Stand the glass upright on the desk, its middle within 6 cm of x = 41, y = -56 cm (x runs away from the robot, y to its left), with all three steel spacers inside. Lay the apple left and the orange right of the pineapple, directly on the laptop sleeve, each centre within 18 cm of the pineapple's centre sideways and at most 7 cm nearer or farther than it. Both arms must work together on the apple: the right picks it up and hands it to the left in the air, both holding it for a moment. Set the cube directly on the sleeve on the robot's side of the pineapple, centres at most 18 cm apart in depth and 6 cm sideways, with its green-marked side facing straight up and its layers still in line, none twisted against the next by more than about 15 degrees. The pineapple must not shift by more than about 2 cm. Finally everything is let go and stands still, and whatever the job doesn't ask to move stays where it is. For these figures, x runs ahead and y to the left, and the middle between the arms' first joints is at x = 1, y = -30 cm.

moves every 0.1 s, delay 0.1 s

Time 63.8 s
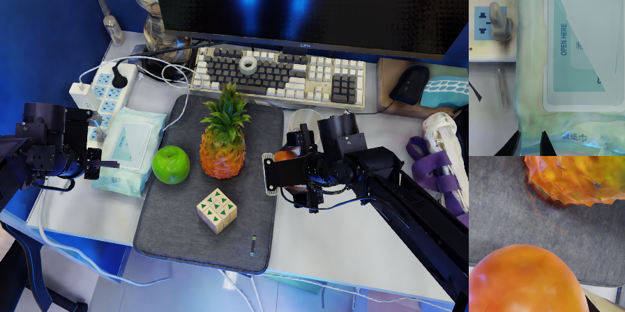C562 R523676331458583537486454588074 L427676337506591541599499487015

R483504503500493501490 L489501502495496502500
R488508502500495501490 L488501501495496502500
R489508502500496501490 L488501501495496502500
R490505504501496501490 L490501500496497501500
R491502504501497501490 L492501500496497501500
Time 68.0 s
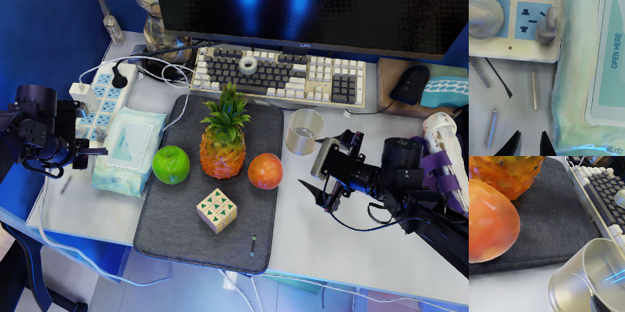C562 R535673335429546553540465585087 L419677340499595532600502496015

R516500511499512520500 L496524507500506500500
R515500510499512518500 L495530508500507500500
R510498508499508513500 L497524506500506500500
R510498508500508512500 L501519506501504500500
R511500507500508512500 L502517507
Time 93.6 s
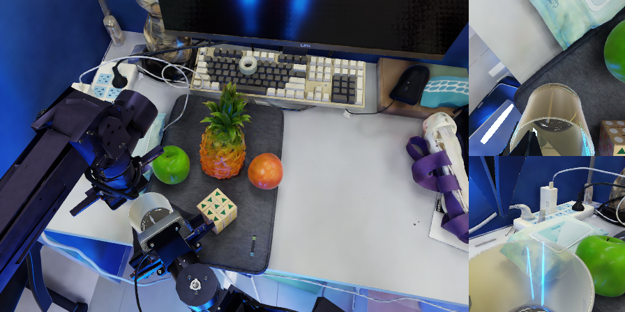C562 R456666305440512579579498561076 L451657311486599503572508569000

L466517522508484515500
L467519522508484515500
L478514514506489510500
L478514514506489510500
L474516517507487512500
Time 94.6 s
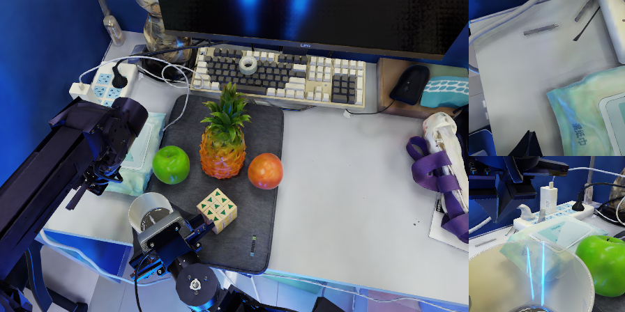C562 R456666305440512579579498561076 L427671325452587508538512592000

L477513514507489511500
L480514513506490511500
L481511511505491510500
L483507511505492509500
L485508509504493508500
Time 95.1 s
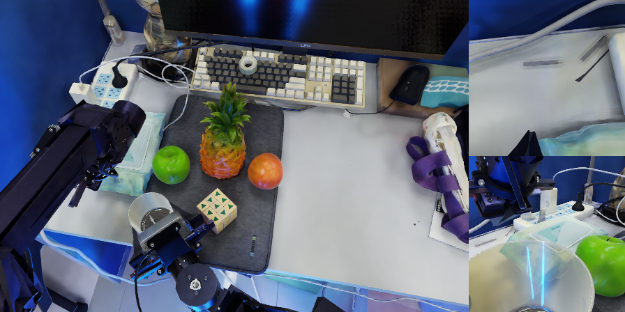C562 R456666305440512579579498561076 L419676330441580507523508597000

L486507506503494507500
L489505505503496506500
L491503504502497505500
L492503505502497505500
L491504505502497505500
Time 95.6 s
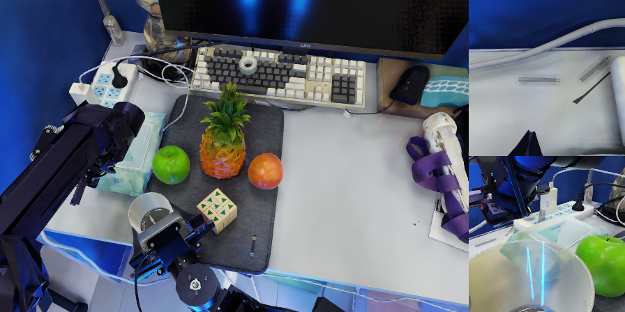C562 R456666305440512579579498561076 L415679333436577506516506599000

L490505504502496506500
L491504504502497505500
L494502502501498504500
L496500501501499503500
L497500501500499503500
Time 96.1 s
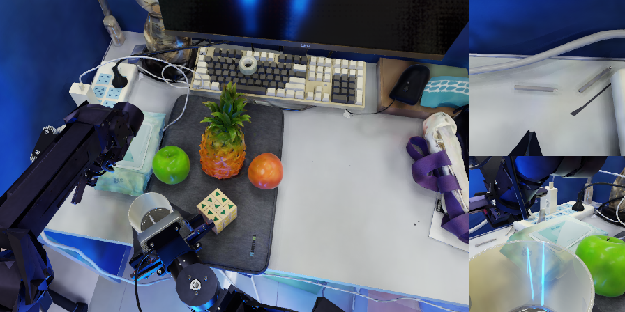C562 R456666305440512579579498561076 L412680334433575505512504599000

L497500501500500503500
L497500500500500503500
L498500500
hold
hold
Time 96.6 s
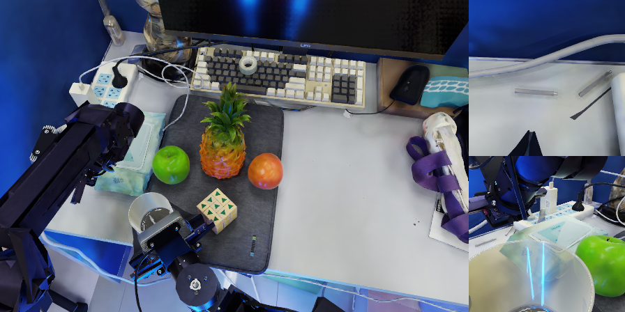C562 R456666305440512579579498561076 L411680334432573505511504599000

hold
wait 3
L495504500501501500500
L490507499503503500500
L481513500506505499500
L474514503509507499500
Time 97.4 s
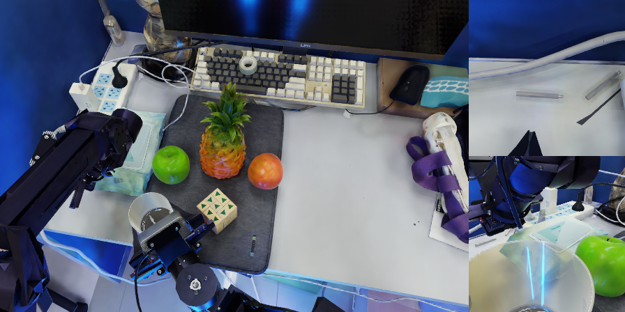C562 R456666305440512579579498561076 L409684333432573506513503599000

L473517507508506499500
L475517510506505500500
L484512509503503500500
L490507507502502499500
L496505505
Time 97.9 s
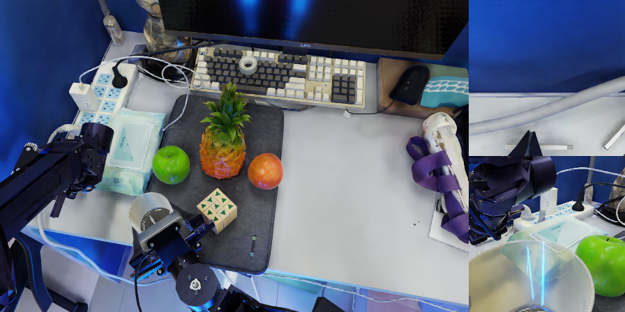C562 R456666305440512579579498561076 L397691335432572516518496598000

L500506502
L502509501
L502511500
L502510500
L502508500
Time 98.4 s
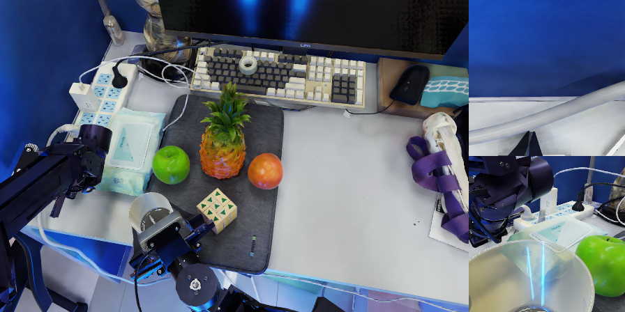C562 R456666305440512579579498561076 L397694335432572516519495598000

L502505501
L502504501
L505503500499501497500
L507503499499502495500
L513504496498502490500
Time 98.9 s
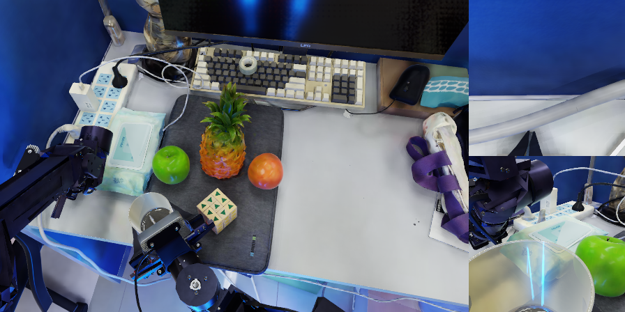C562 R456666305440512579579498561076 L397695335432572517519495598000

L519504494497502485500
L524505492496502482500
L526505491496502480500
L527505491497502480500
L527505492497502481500
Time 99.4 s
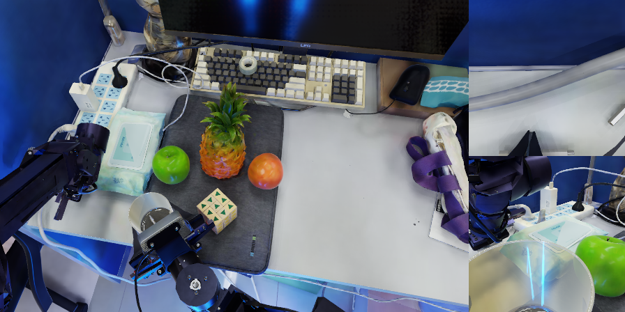C562 R456666305440512579579498561076 L403695333446583515520495598000

L521504493497502485500
L517504494497502488500
L513504495498502491500
L510504496498501493500
L509499497498501494500
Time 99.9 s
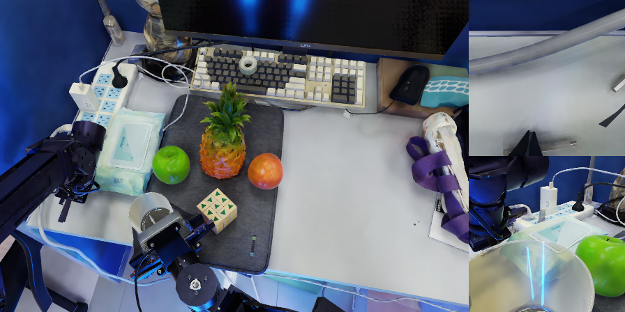C562 R456666305440512579579498561076 L409695331457589514520495598000

L508493497499501495500
L507483497499503497522
L507472498500505498522
L507474498501511500516
L506482496501516501500
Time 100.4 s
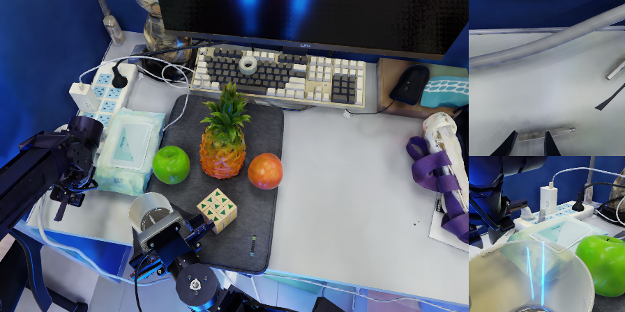C562 R456666305440512579579498561076 L410689330460591513523496597020

L504491496500519502500
L503493498501521503500
L503493500502522503500
L503493500502523503500
L504493501502523503500
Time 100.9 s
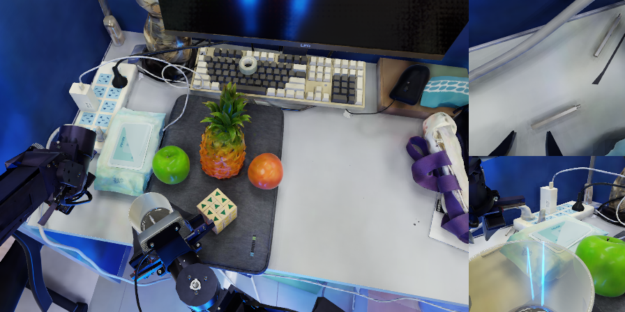C562 R456666305440512579579498561076 L411686327461589524550498587021

L505493500502524502500
L505493500502524502500
L504493500502523502500
L504493501502523502500
L504494501502523502500
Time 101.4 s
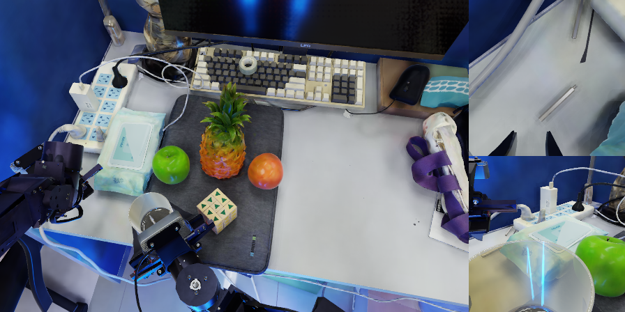C562 R456666305440512579579498561076 L412684324465587536574502568021

L504493501502524503500
L505493500502524503500
L505493500502524502500
L505493500502524502500
L506493500503524502500
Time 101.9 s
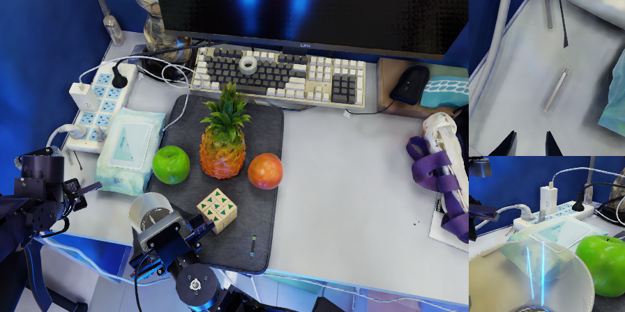C562 R456666305440512579579498561076 L412682322475585546593507537021

L506492500503524503500
L506492500503523503500
L506492500503523502500
L506494501503518501500
L505495503502514500500
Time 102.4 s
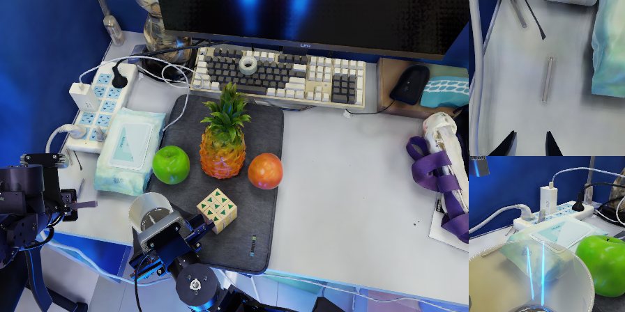C562 R456666305440512579579498561076 L412680320486584553599512507021

L505495504502509500500
L505495503503505499500
L505496503503503498500
L505496504503502498500
L505496504502503498500
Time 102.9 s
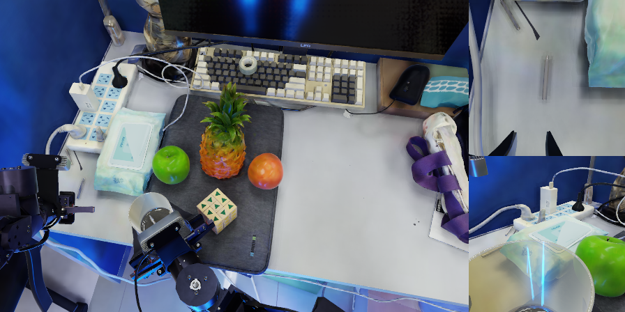C562 R456666305440512579579498561076 L412680319489584554599514499021

L505496504502502498500
L504497503502502498500
L502497503
L502498502
hold
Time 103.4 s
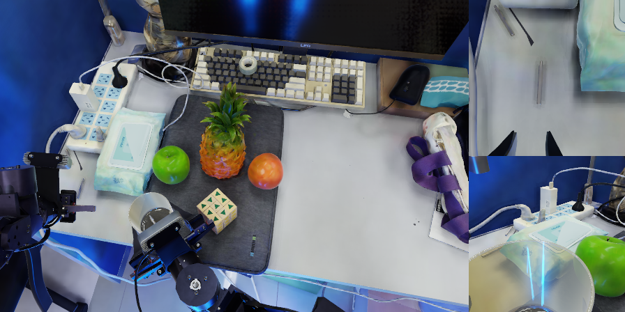C562 R456666305440512579579498561076 L413679320492583555599512497021

hold
L500504504
L499508508
L499518516
L498525521
L498528522
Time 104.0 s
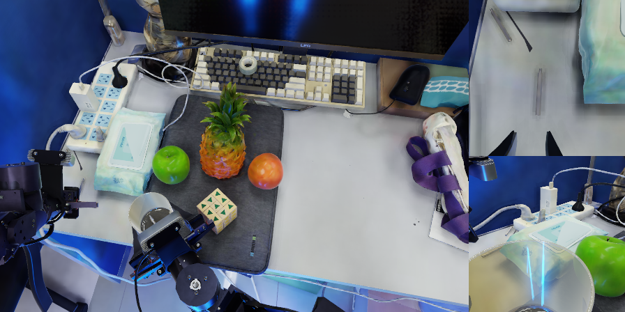C562 R456666305440512579579498561076 L413683324492583555599512497021

L498526520
L498522515
L499519510
L499514505
L499510503
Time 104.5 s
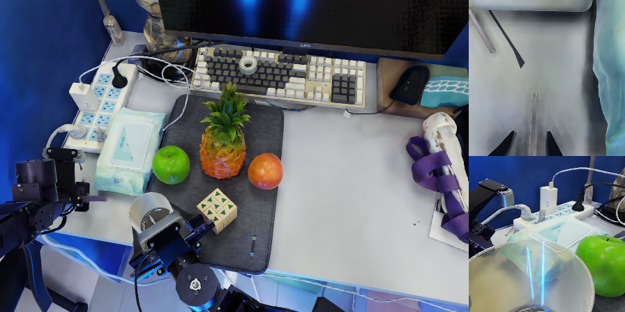C562 R456666305440512579579498561076 L413694331492583555599512497021

L500506501
L500504500
L500505498499500500478
L500505498498500500478
L500504498499500500490
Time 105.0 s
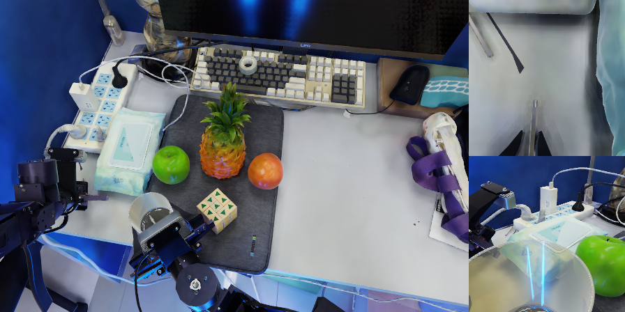C562 R456666305440512579579498561076 L413695332492582557599512497007

L500504498
L500504498
L500504498
L500499497
L500495496
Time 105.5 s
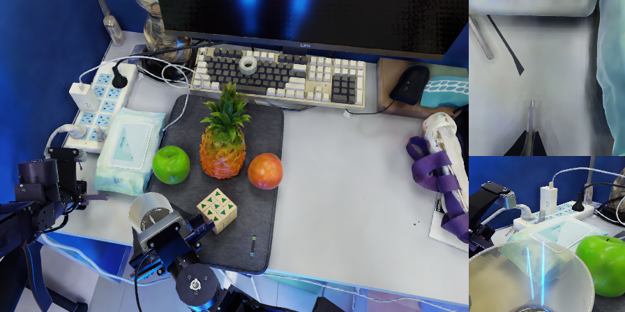C562 R456666305440512579579498561076 L413695332492582557599512497005

L504481491497499499496
L508467487497498499496
L519456486496494498496
L530456483493490497496
L537459478489487496496
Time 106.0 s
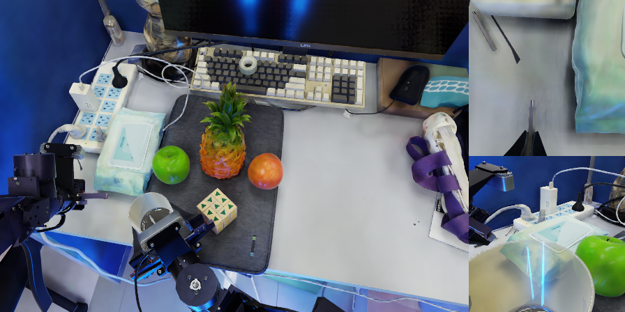C562 R456666305440512579579498561076 L418684327492585551600510500005

L538461476487485495496
L538462476487484495496
L538462475487484495496
L539464474486484496496
L538465473485484496496
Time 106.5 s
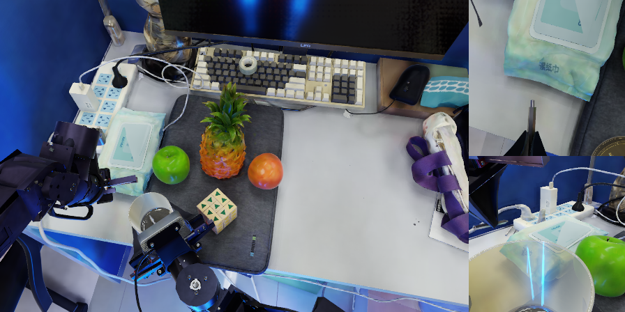C562 R456666305440512579579498561076 L438666318491594533599503517005

L533471475487485497496
L529477477489487497496
L527481480490488497496
L528483481490489497496
L529485480490489498496
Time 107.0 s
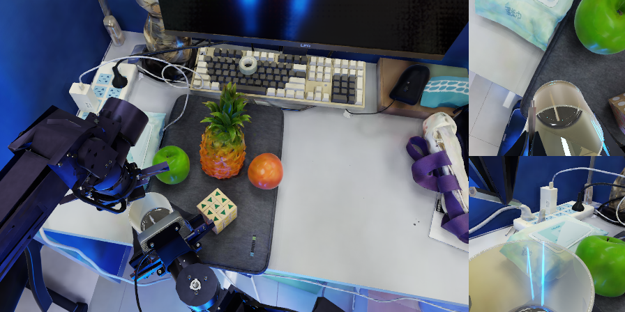C562 R456666305440512579579498561076 L455654309493599515594502534005

L520497484492492498496
L509507489494495499496
L501519495494497498496
L499527498493499497496
L499531500494499497496
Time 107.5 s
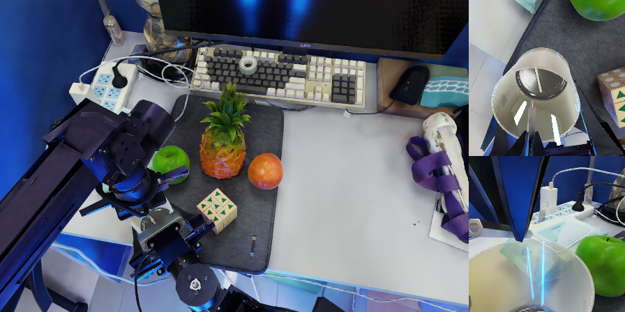C562 R456666305440512579579498561076 L462657304495600502591504541005

L500528500497500498496
L501520500499500498496
L501515501
L500512501
L499510501
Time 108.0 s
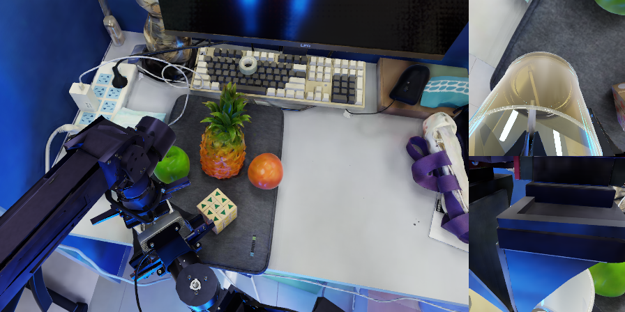C562 R456666305440512579579498561076 L462669303498600496591504542005

L500507501
L500505501
L499503500
L499503500
L499503500
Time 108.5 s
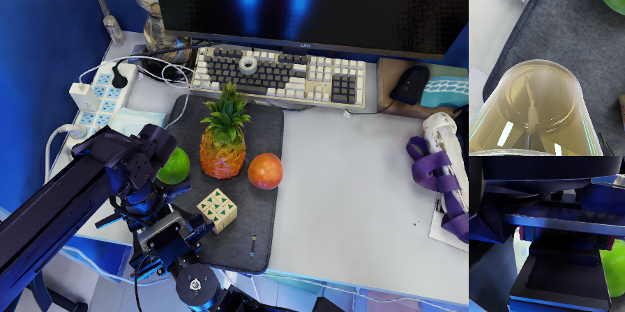C562 R456666305440512579579498561076 L462674303498600496591503542005

L499504500
L499502500
hold
L499497499
L499497498
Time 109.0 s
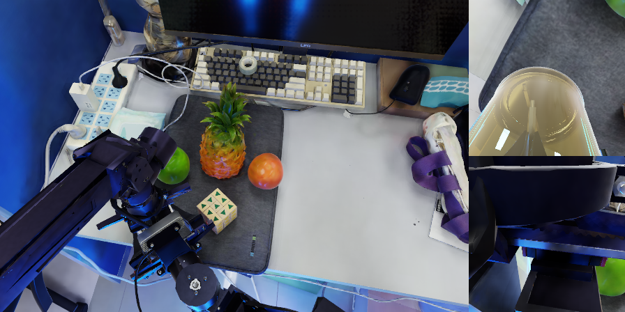C562 R456666305440513579579498561076 L462676304498600497591503542005

L499497498
L499497499
L499498499
L499498499
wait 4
L500500500500500500514
L500499500500500500509
L500499500500500500506
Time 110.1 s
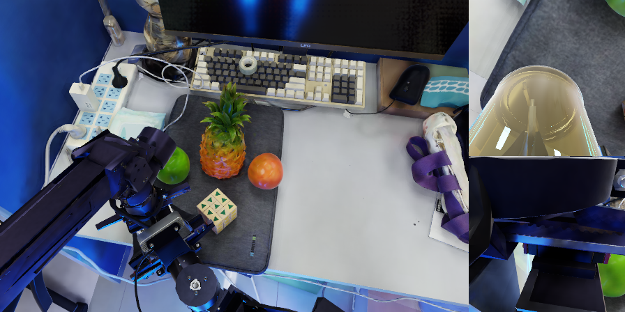C562 R455666305439512579579498561076 L462675304498600498591503542010

hold
L501492499
L501484499
L500468501
R498500498 L499457503501499501500
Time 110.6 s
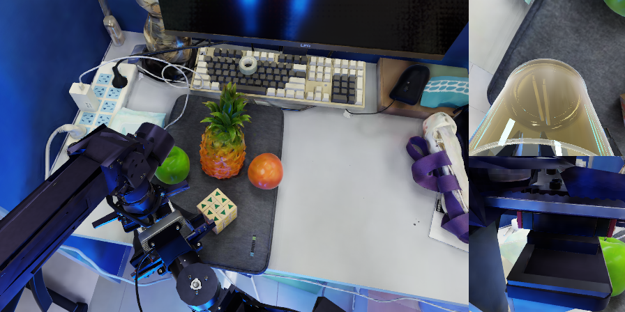C562 R456666306441512579580498560076 L462671304498600497591503542013

R497500498 L488463509505497504500
R497500498 L477477514507494507500
R498500498 L469492522511492509500
R499501498 L465498527514490509500
R499501499 L474501524512492507500
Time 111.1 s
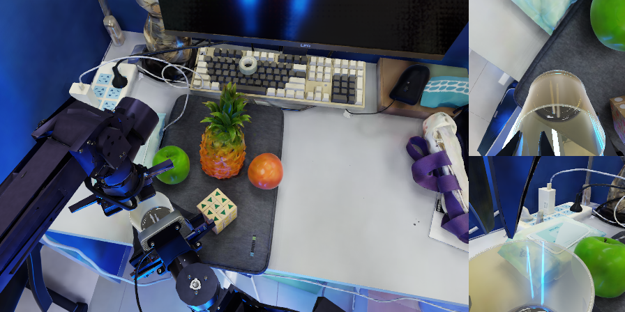C562 R456665306441512579580498560076 L456658308492600504589505546013

L475506524512492507500
L473510525514492508500
L476509524513492507500
L474510526514492507500
L472512527515491508500
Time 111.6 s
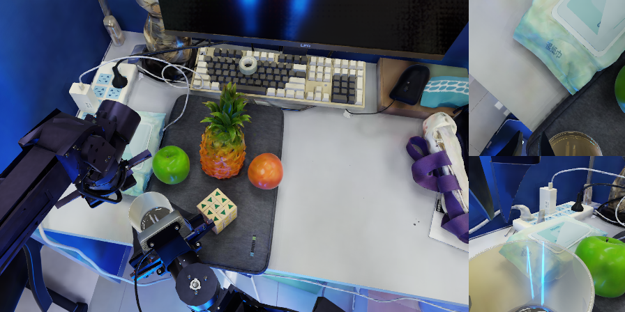C562 R456666306440512579580498561076 L442663318479596519581507558013

L474511525514492507500
L474511526515491507500
L473512526516491508500
L475511524515492508500
L474511525515491508500
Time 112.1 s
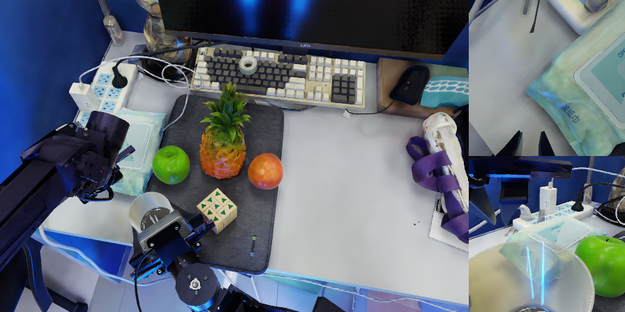C562 R456666306440512579580498561076 L431670326467590530574505567013

L473512526515491508500
L475512524514492508500
L478511521512493507500
L481508519511493506500
L483507516510494505500
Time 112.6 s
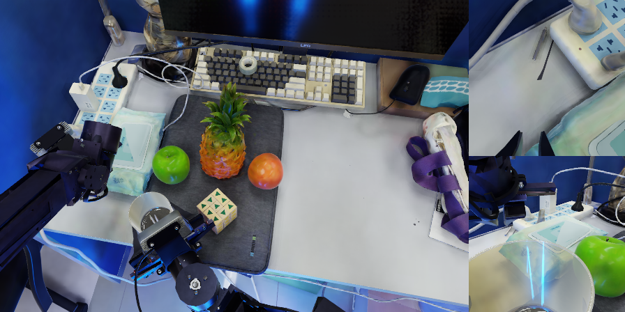C562 R456666306440512579580498561076 L419677335454579541566499575013

L484505513508495505500
L487504512507496505500
L490502510506497504500
L491502508505497503500
L491502508505497503500
